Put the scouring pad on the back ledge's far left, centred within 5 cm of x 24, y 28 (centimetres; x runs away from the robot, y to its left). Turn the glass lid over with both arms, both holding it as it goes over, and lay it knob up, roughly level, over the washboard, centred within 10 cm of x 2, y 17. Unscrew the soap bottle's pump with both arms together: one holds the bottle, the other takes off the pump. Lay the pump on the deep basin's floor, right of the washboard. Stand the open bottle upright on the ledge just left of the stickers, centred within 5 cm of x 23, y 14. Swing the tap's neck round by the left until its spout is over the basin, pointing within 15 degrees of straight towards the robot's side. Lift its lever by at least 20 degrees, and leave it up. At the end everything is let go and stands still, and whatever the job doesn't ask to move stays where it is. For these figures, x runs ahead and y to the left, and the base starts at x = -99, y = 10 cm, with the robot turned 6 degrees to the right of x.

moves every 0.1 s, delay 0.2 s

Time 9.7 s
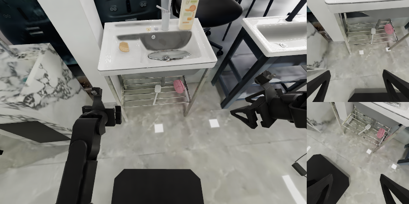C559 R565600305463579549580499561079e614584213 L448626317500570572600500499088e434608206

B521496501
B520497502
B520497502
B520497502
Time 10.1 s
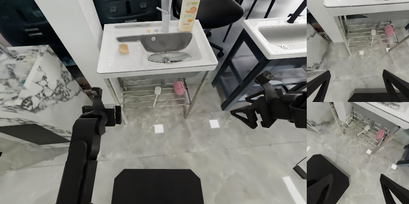C559 R571598306463579549580499560079e620582214 L454624318500570572600500499088e441606208

B520497502
B521497502
B521497502
B521497502
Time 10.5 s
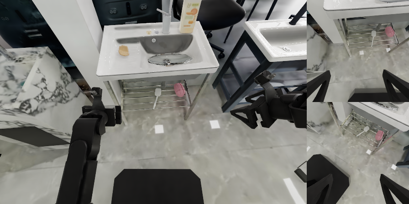C559 R571601305463579549579499561079e620585213 L454627316500570572600500500088e441609206

B521497502
B521496502
B521496502
B521496502
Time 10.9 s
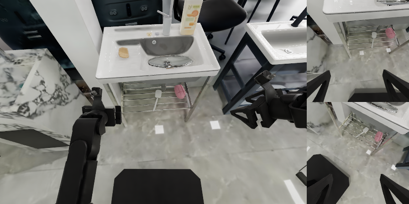C558 R571600307463579549579499561079e620583214 L454625318500570572600500499088e441607207

B521497502
B520497502
B520497502
B520497502
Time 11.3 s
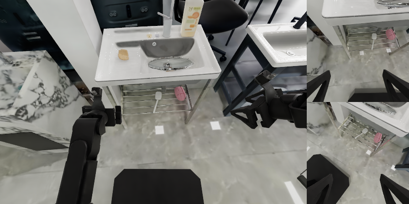C560 R568601305464579550580499560079e616585212 L451626317501570572600500499088e437608207

B520497501
B521497502
B521496502
B521496502
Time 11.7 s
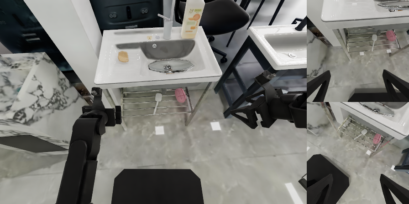C560 R570601301464579550580499560079e618584208 L453626313501570572600500499088e439608203

B521496502
B521497502
B521497502
B521497502
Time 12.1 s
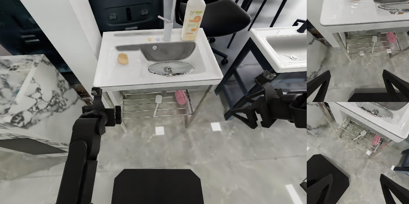C559 R571598306464579549580499560079e620582213 L455624318501570572600500499088e441606208

B521497502
B520497502
B520497502
B520496502
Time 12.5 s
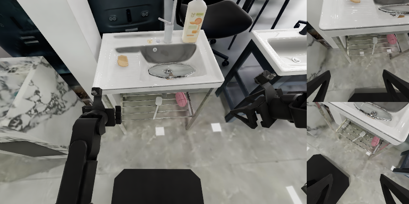C559 R569600306463579549579499561079e619584214 L452625316500570572600500500088e440607206

B520496501
B521496501
B521497502
B521497502
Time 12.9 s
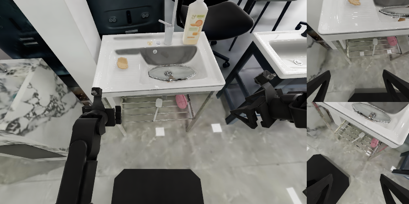C560 R570601306463579549580499560079e619584213 L454626317500570572600500499088e440608207

B521497502
B521497502
B521497502
B520497502
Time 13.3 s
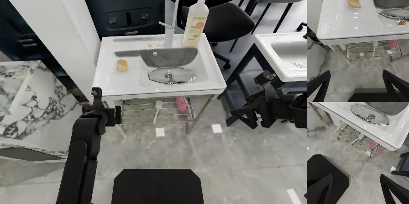C560 R571601303463579549579499561079e621584211 L454626314500570572600500500088e442608203

B520496502
B520496502
B520496502
B521497502
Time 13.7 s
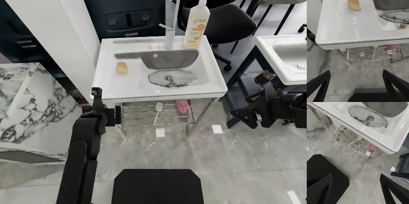C560 R572601301463579549579499561079e622584209 L455626312500570572600500500088e442608201

B521497502
B521497502
B521497502
B521497502
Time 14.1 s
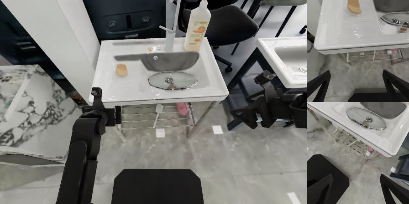C560 R572602306463579549579499561079e621585213 L455627316500570572600500500088e442609206

B521497501
B521496502
B520496502
B520496502
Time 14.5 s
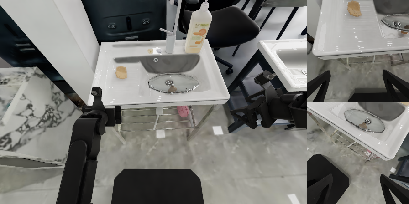C559 R571600306463579549580499560079e620583214 L454625318500570572600500499088e441607208

B520497502
B521497502
B521497502
B521497502
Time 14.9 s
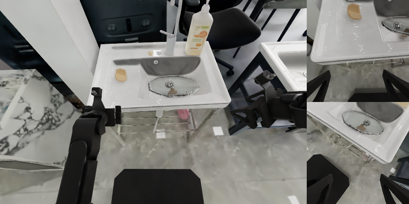C559 R571600306463579549579499561079e621584213 L454626316500570572600500500088e441608206

B521496502
B521496502
B520496501
B520497502
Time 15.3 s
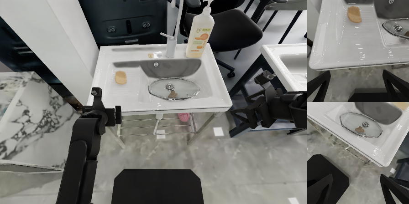C559 R571605308463579549580499561079e620588216 L454630320500569572600500499088e440612209

B520497502
B520497502
B521497502
B521497502
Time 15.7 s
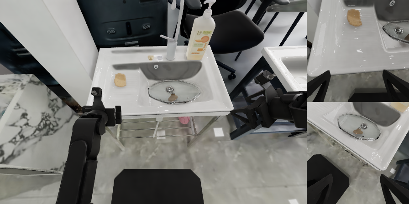C559 R570599307463579549579499561079e620582214 L453624318500569572600500500088e440606207

B521497502
B521496502
B521496502
B521496502
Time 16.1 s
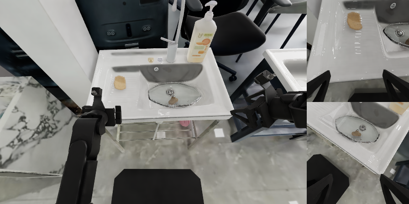C559 R570599308463579549579499561079e620583215 L453625318500569572600500500088e440607208

B521497502
B520497501
B520497502
B520497502
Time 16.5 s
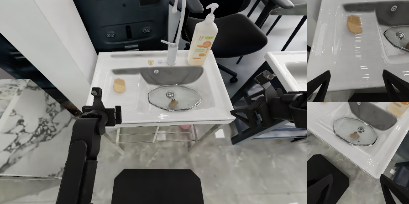C558 R570598308463579549579499562079e620582216 L453623317499569572600500501088e441605207

B520497502
B521497502
B521496502
B521496502
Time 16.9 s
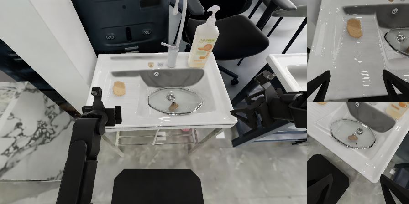C560 R569602307463579549580499560079e618585214 L452627319501569572600500499088e439609208

B521496502
B521496502
B521497502
B520497502
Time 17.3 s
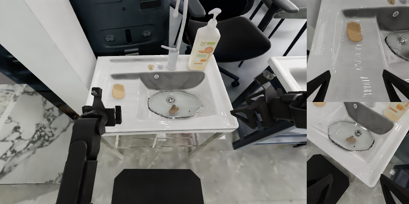C559 R572599302463579549579499561079e622582210 L455624312500569572600500500088e442606202

B520497502
B520497502
B520497502
B521497502
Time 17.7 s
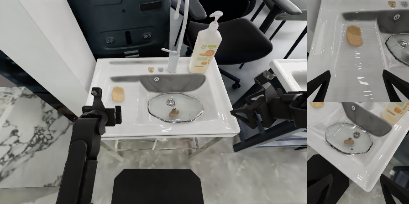C559 R573599305464579550580499560079e621583212 L456624317501569572600500499088e442607207

B521496501
B521496501
B521496502
B521496502
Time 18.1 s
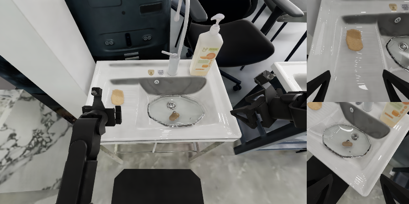C559 R570600305463579549579499561079e620584212 L453625315500569572600500500088e440607205

B520497502
B520497502
B520497502
B520497502
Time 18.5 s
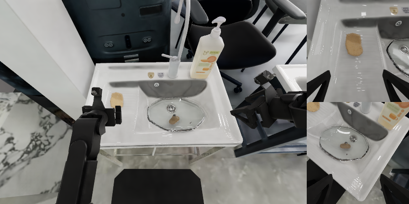C559 R571599305463579549580499561079e620583213 L454624317500569572600500499088e440606206

B521497502
B521497502
B521496502
B521496502
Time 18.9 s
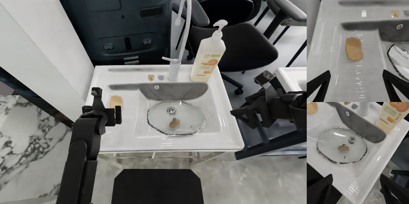C559 R571600306463579549579499561079e620583213 L454625316500569572600500500088e441607206

B521496502
B521497502
B520497502
B520497502
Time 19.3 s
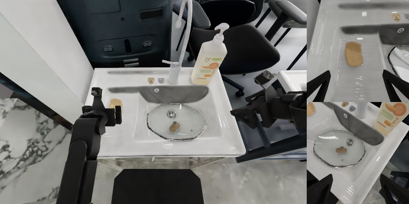C560 R574600307463579549579499561079e624584215 L457626317500569572600500500088e445608207

B520497502
B515497501
B511498500
B506498500
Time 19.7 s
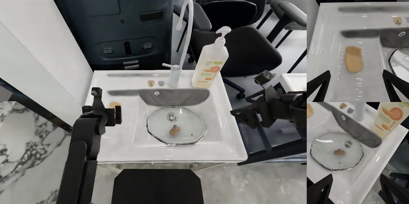C559 R574602304463579549579499561079e623585211 L457627315500569572600500499088e444609205

hold
hold
hold
hold
